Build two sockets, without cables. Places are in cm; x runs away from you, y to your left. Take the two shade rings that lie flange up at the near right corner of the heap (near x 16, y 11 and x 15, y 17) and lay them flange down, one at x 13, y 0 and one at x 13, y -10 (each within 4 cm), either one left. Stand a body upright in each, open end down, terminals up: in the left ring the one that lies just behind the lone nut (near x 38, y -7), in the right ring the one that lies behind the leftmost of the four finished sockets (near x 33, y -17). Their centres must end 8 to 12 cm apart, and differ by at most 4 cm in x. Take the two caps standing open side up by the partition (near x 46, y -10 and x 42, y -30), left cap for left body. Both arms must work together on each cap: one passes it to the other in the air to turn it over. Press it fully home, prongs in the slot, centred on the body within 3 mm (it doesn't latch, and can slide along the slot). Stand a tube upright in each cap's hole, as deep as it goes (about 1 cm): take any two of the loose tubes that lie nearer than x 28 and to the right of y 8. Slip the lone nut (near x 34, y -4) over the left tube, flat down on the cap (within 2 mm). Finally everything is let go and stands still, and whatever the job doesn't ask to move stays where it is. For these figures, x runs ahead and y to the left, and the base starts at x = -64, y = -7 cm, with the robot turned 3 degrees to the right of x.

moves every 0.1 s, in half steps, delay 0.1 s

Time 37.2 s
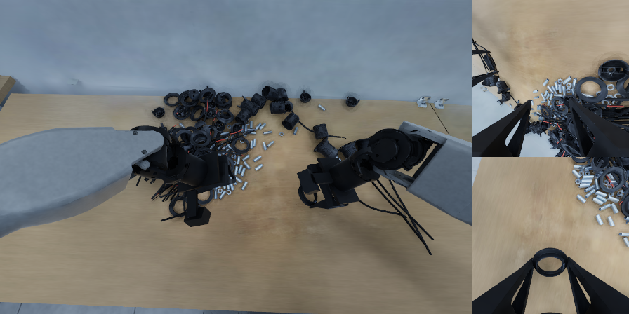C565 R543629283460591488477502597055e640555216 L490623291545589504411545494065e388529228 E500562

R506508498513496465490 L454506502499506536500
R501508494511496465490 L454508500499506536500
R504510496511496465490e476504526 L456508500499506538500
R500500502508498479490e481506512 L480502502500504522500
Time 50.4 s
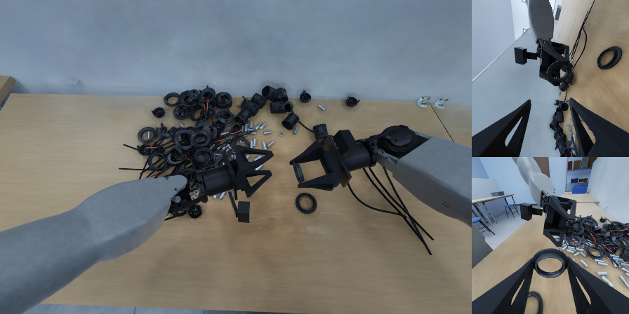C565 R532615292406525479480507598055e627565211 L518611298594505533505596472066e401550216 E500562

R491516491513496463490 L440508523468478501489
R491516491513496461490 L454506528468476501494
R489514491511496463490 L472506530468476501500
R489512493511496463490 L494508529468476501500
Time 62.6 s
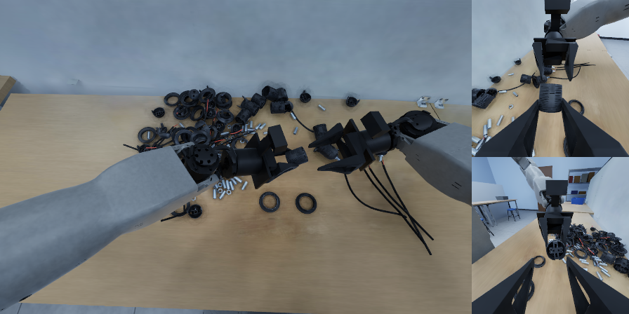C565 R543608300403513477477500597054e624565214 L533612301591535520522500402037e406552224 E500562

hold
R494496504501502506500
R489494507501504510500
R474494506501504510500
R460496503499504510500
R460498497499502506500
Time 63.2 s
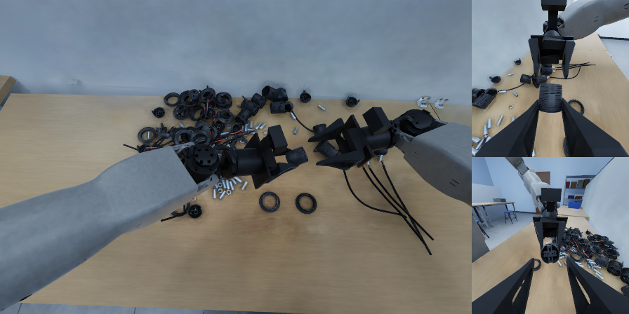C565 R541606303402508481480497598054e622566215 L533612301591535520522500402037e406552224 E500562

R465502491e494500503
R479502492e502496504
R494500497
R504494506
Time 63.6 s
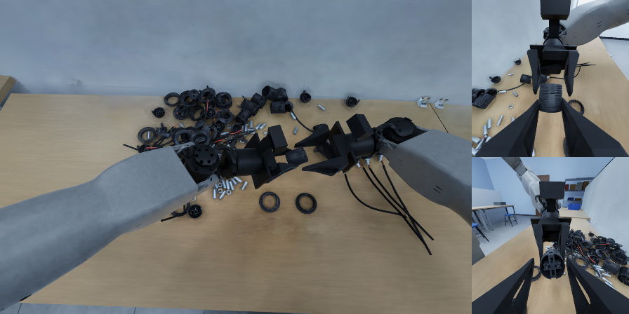C565 R534608300402506481480499598054e620567214 L533612301591535520522500402037e406552224 E500562

R502494504
R500498500500500500470
R500498500500500500470
R500498500500500500483
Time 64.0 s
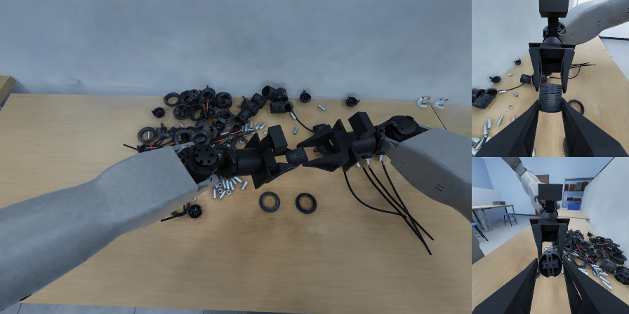C565 R535607301402506481481499598039e620567215 L533612301591535520522500402037e406552224 E500562

R500498500500500500489
R500498500500500500489
R500498498500500500489
R500498500 L500498500500500500518
R498498500 L500498500500500500518
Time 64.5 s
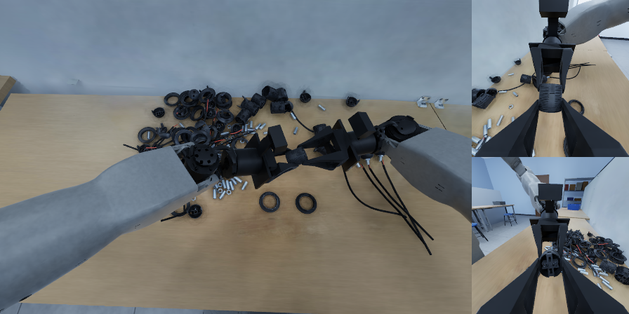C565 R535607301402506481481499598036e620567215 L533612301591535520522500402038e406552224 E500562

L500498500500500500514
hold
hold
hold
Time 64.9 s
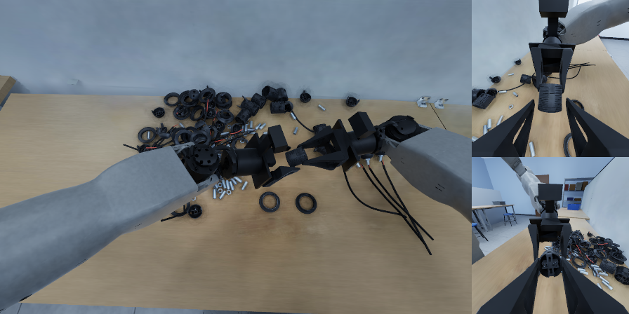C565 R535607301402506481481499598036e620567215 L533612301591535520522500402053e406552224 E500562

hold
R504498500 L490494497
R508498501 L480490496
R510500501502498496490 L453486494500500498500
R514502501503498492490 L431484492499502494500
R512500501503498492490 L440488497
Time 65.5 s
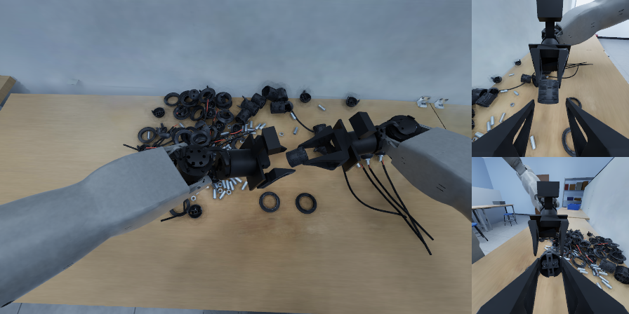C565 R536607301402508481481498598036e621566215 L528610299592534519520501402053e403550222 E500562

R504502498505496488490 L438492501501500492500
R497508494508494481490 L434488500501502484500
R493508491508494479490 L426490498500504480500
R498500496505496488490 L444500501499500490500
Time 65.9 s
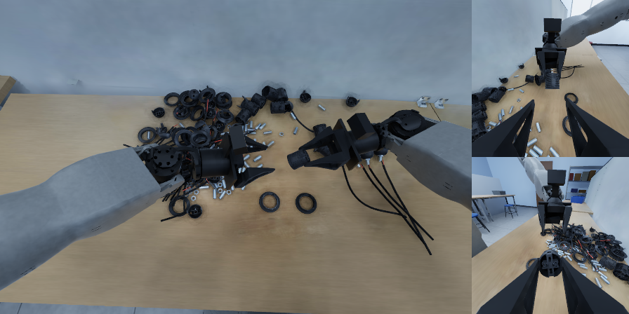C565 R536609301404516479478496597036e623565215 L518606299595526517518501402053e397545220 E500562

R498504496507494483490 L440500507501500492500
R493510493510492475490 L436490505501502484500e488492481
R493508493510494477490 L436490507501502484500e490496481
R491504493512492475490 L454502502499500490500
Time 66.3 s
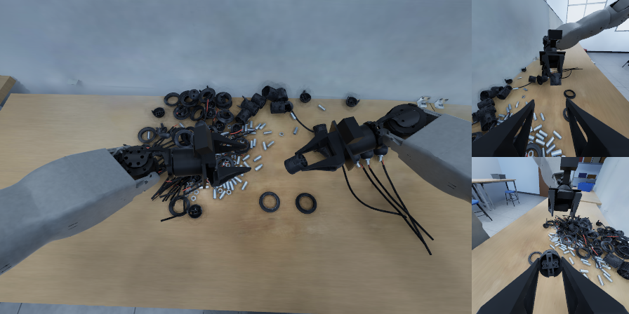C565 R534611299409532476472494596036e626563216 L504605300598515515515502401053e393542217 E500562

R491512487513490469490 L471504494499500494500
R489512487515488465490 L486498499
R487510489515490465490 L494498501
R487510491515490467490
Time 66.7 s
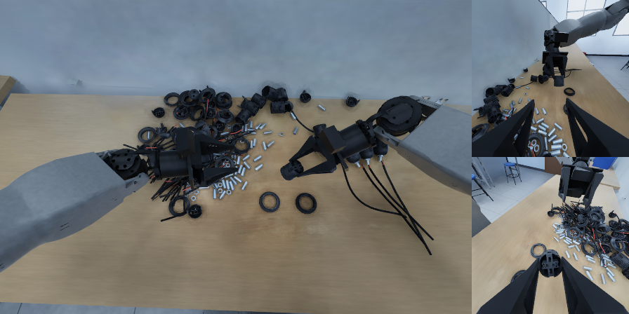C565 R532615296420555474464493593036e629561219 L499606299598512514514502401053e393542215 E500562

R487510491515488467490 L498496502
R487510491515488465490
R485508491515490465490
R483506491515490467490
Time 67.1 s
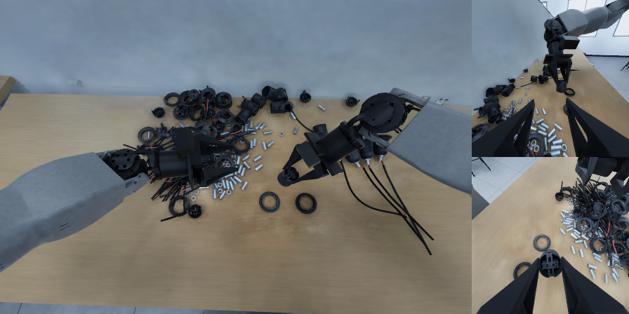C565 R530619293437573474456494590036e629559222 L499605299598512515515501401053e393542215 E500562

R481508490515488467490
R479508490515488467490
R479506492515488467490
R479508492514490471490
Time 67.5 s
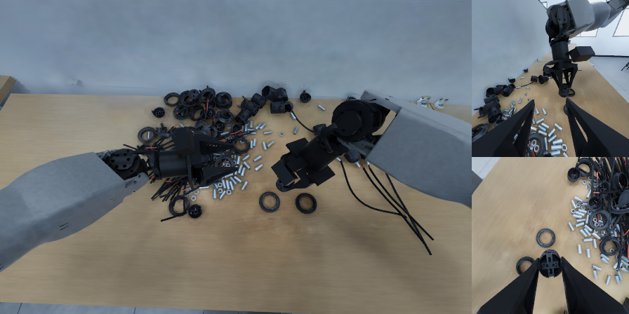C565 R528623290463590479447497585036e627558228 L499605299598511515515501401053e393542215 E500562

R479508492512492475490
R486504495507494485490
R488504495503498494490
R492508495
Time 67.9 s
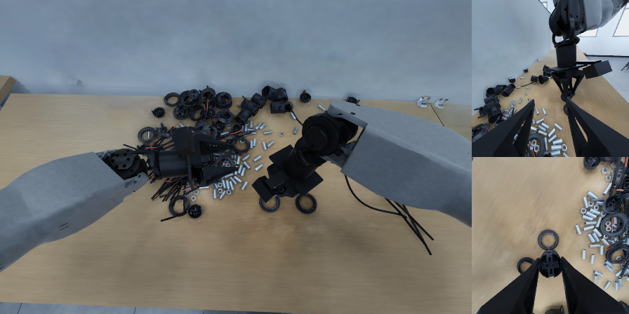C565 R524626287477596484442500582036e623557232 L499605299598511515515501401053e393542215 E500562

R494510495
R493510493500498498490
R493508493
R491508491
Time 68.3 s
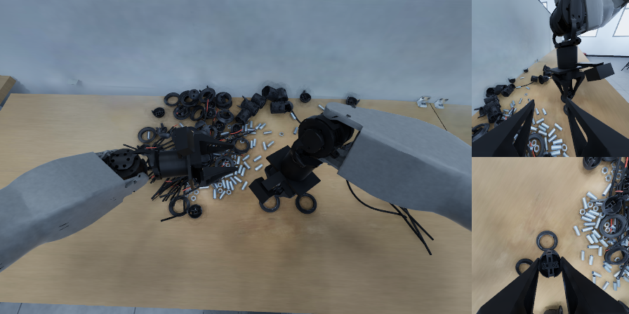C565 R524626287478596485442500582036e622558232 L499605299598511515515501401053e393542215 E500562

R494510495
R496508494
R498504496
hold
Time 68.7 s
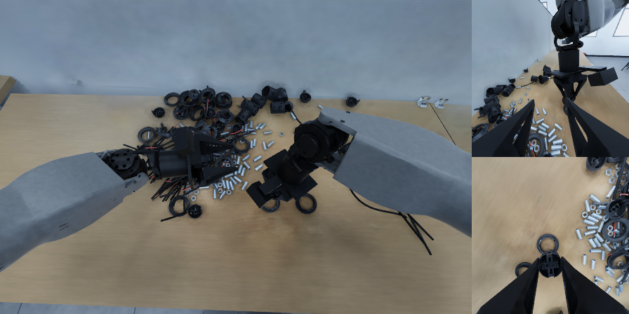C565 R522628286479596484441500581036e621558232 L499605299598511515515501401053e393542215 E500562

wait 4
R496504498
R496506496
R493514489
R491520485
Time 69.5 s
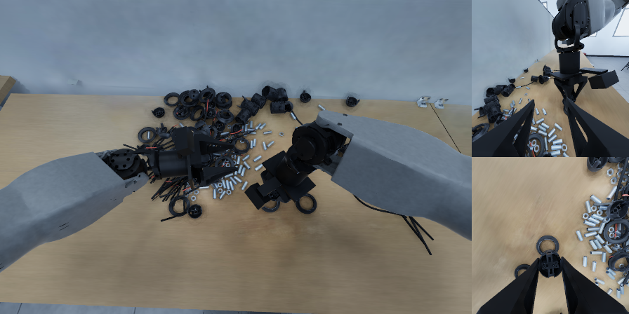C565 R522629285479596485441500581036e620559231 L499605299598511515515501401053e393542215 E500562

R491524483
R491520485
R493510491
R496506494
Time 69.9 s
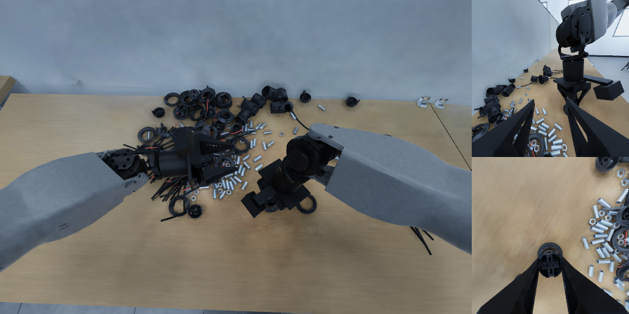C565 R520633282479596484441500581036e619561230 L499605299598511515515501401053e393542215 E500562

R496506496
R498506498
R500504498498502502490
R504500504493500509490
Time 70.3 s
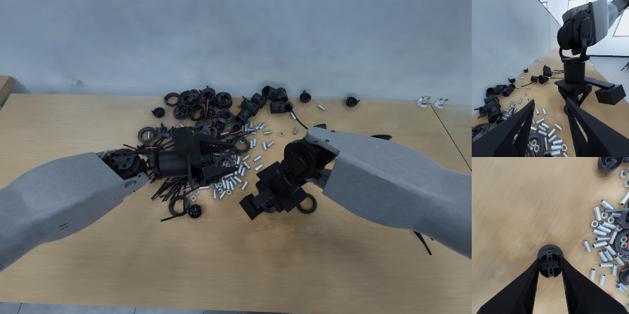C565 R519635281478596485441500581036e619561229 L499605299598511515515501401053e393542215 E500562

R508502503489500513490
R512504505489502513490
R512502505489502513490
R512504503487500513490
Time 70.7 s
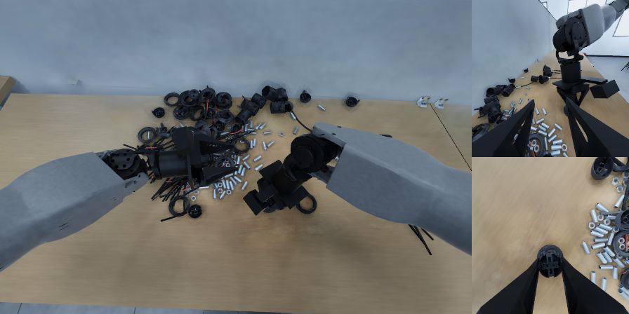C565 R519635282470593478441500581036e619562228 L499605299598511515515501401053e393542215 E500562

R512504503487500513490
R510502503491500509490
R508500501495500506490
R506500499
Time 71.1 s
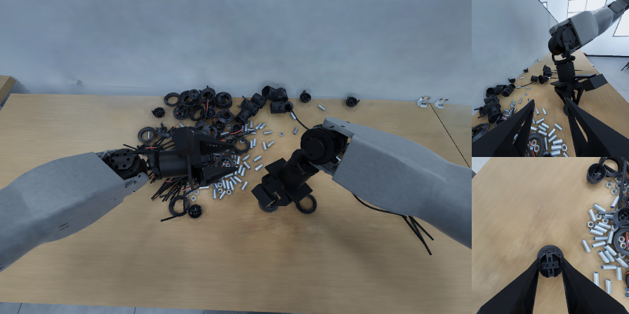C565 R520635283463589472441501581036e619562227 L499605299598511515515501401053e393542215 E500562

R506500499
R504500500
R504500500
R504500500
R504500500
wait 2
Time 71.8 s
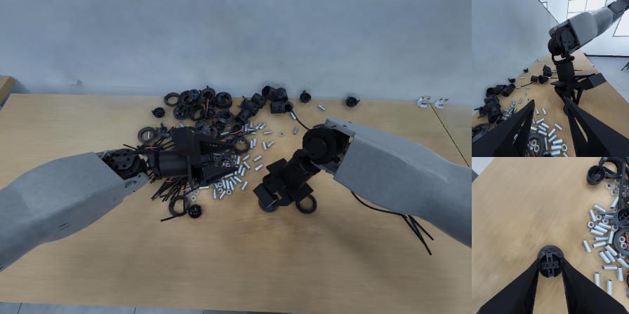C565 R520635282462588471441501581036e619562227 L499605299598511515515501401053e393542215 E500562

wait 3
R500500500
R500502502
hold
R500500500500502500517
R500500500500502500517
R500500500500500500514
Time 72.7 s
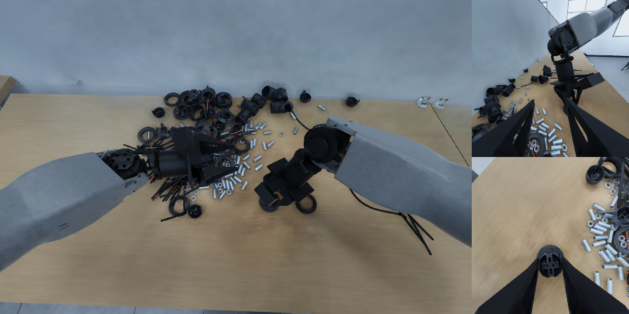C565 R521635283461588471441501581038e619562227 L499605299598511515515501401053e393542215 E500562

hold
R498494502
R498496502
R498496500
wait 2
R500494500
R500488500
R504472506
R509456511502498498500
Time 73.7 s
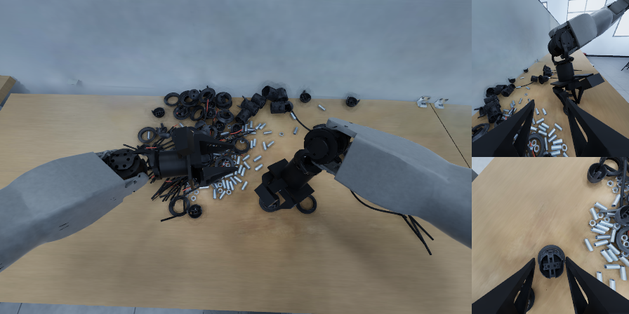C565 R521636282462588471441502581051e620562227 L499605299598511515515501401053e393542215 E500562

R523456530506488497500
R534462549510480497500
R543474561514474495500
R554488566517470492500
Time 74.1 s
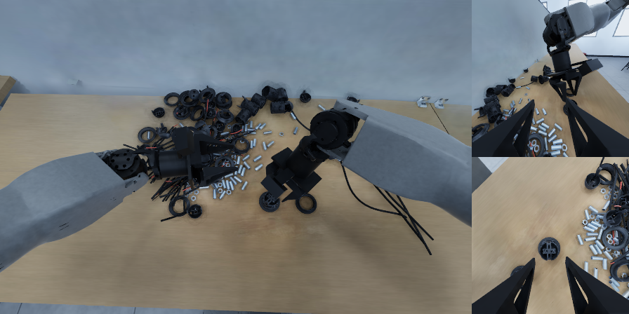C565 R525628288466589471433499574051e622558231 L499605299598511515515501401053e393542215 E500562

R540494547512480495500
R538492545510480495500
R542494551512472495500
R536496541510478495500
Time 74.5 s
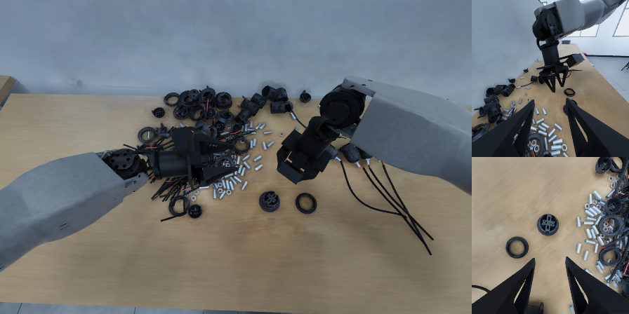C565 R533627297474593473421495561051e623554238 L499605299598511515515501401053e393542215 E500562

R536490549512480495500
R543490557514474495500
R534490545512480495500
R538492549511480493500
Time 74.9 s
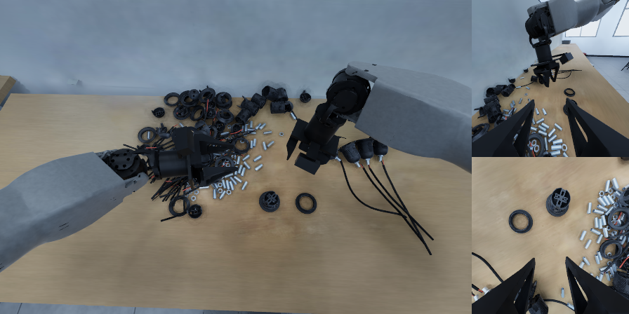C565 R540626306481595477411494546051e624550242 L499605299598511515515501401053e393542215 E500562

R545494552514472495500
R531494539510478497500
R536492547510480495500
R543492555514474495500
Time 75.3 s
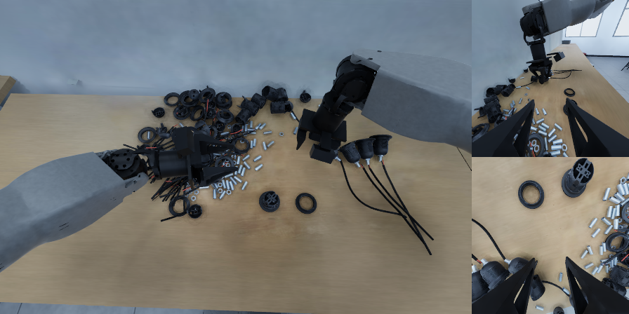C565 R547626314488597481405493530051e624546246 L499605299598511515515501401053e393542215 E500562

R536492545512480495500
R536490545510480495500
R543492553512472495500
R534494541510480495500
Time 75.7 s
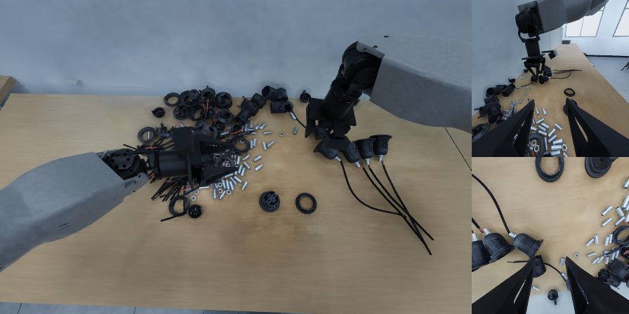C565 R554625324493599488401494512051e625542250 L499605299598511515515501401053e393542215 E500562

R534490543510482495500
R534494543510478495500e513458529
R534492543510480495500e515450533
R529484536508488495500
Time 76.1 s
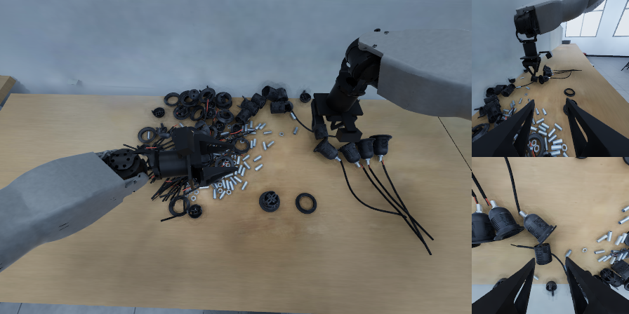C565 R559626330497600493400496498051e625539253 L499605299598511515515501401053e393542215 E500562

R523486536510490497500
R518500527508486497500e506466522
R513506517504488498500e504462526
R507504509504494496500
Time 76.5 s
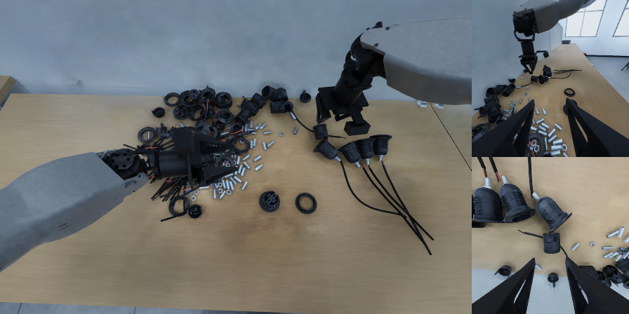C565 R564627335500600498401499487051e627533257 L499605299598511515515501401053e393542215 E500562

R495492514
R488502503
R486510497e493490511
R488508495e495488510
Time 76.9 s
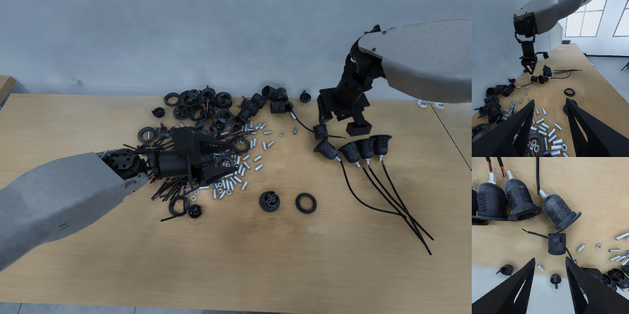C565 R565628337501600500401501486051e627530259 L499605299598511515515501401053e393542215 E500562

R492504495
R490498503
R492498503
R494498501
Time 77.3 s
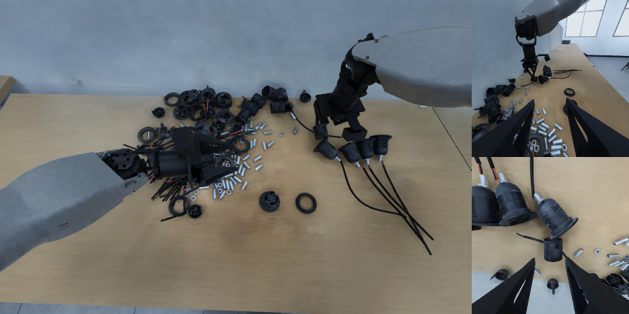C565 R564630335501600499401501485051e626530259 L499605299598511515515501401053e393542215 E500562

R496498500
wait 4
R496504500504498502500
R494508503508498501500
R496516502508498501500
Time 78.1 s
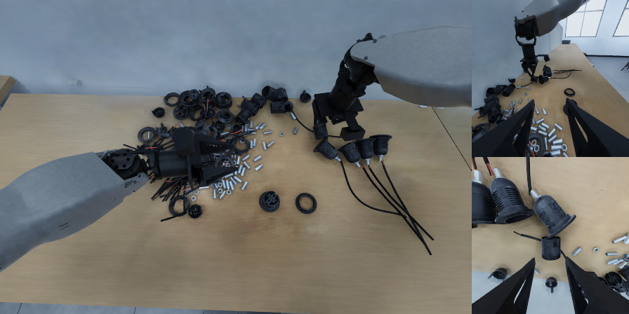C565 R563630337501600502401501485051e626530260 L499605299598511515515501401053e393542215 E500562

R498524498506498501500
R500526496504498502500
R497516494
R500512498
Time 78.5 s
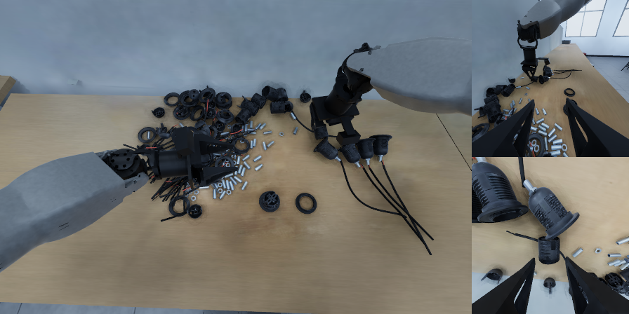C565 R562633337499600506401500484051e625531259 L499605299598511515515501401053e393542215 E500562

R500512502
R500514502
R500514500
R498512498
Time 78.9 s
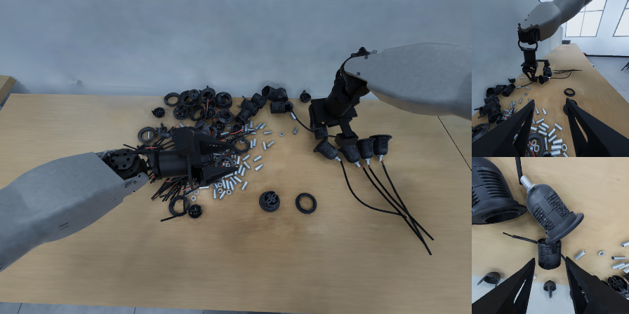C565 R562636337499600506401500484051e624532259 L499605299598511515515501401053e393542215 E500562

R500510496
R500506498
hold
Re497508494
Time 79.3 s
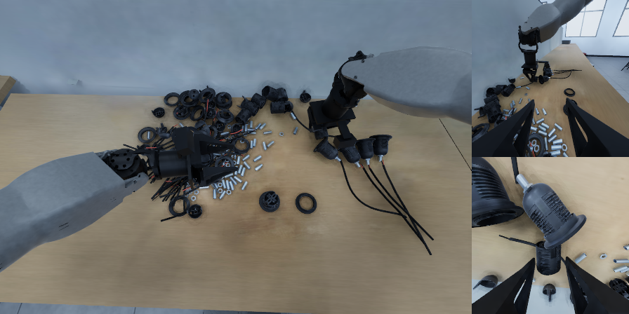C565 R562637337499600506401500484051e623533259 L499605299598511515515501401053e393542215 E500562

Re499508494
R499504494
hold
R500496502
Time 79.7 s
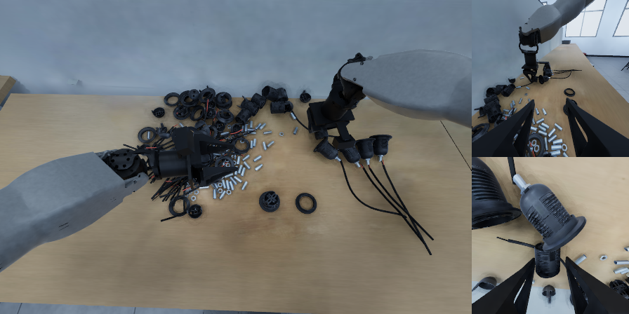C565 R561638337498600506401499484051e623534258 L499605299598511515515501401053e393542215 E500562

R500496502
hold
R504498502
R504496500
R506496499
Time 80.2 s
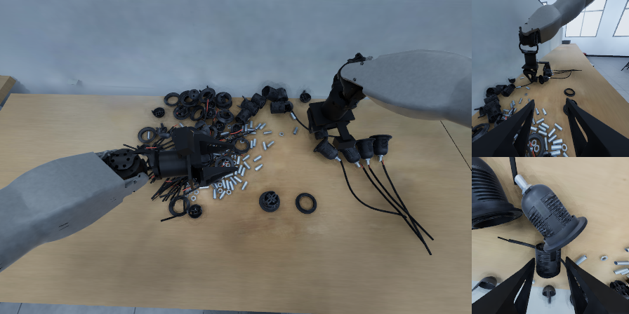C565 R561638337499600506401500483051e623534258 L499605299598511515515501401053e393542215 E500562

R506496499
R506496499
R506496499
R504496502502500500473
R502498502500500500473
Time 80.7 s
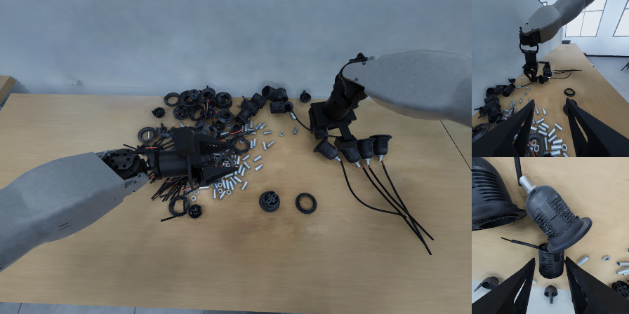C565 R563638337499600506401500484046e624534258 L499605299598511515515501401053e393542215 E500562

R502498500500500500484
R500498500500500500489
R498498500500500500489
R502498500500502500489
R500482502 L516500497
R500468502 L532500495
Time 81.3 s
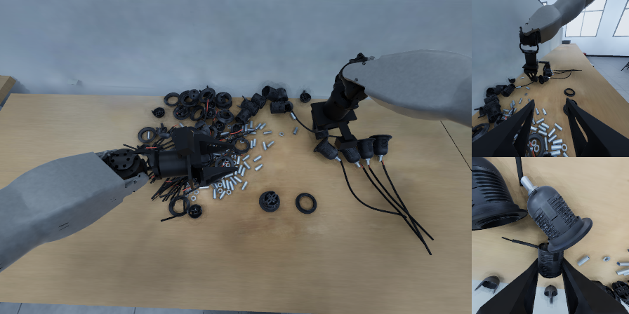C565 R563638337500600506401501484036e624534258 L499605299598511515515501401053e393542215 E500562

R500454502 L556500493
R500442502498502502490 L577498487
R500438504498504502490 L587498483
R498452496494512504490 L585498487
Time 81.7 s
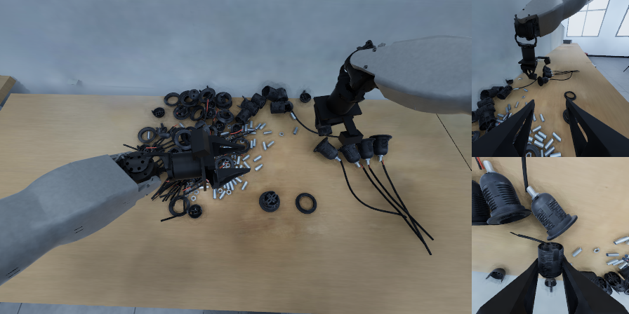C565 R562630336499600505401500485036e627532257 L508606298598512516516500401054e396545215 E500562

R493468485491520507490 L580498495
R492482483493518507490 L564496497
R488494475489520509490e510494497 L552496498e532526501
R485498465483528511490e508496495 L542500500e530524499
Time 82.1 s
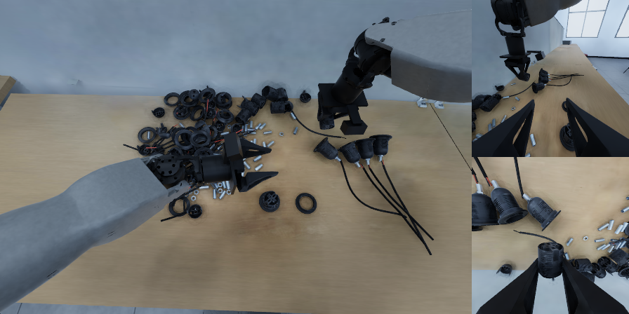C565 R560622335494600501400494497036e630530257 L522606297598511515516500401053e402551217 E500562

R485492465483532511490 L528500504
R483488469483532511490 L520502498
R483492467483534513490 L508504497
R483494465483534513490 L504502500
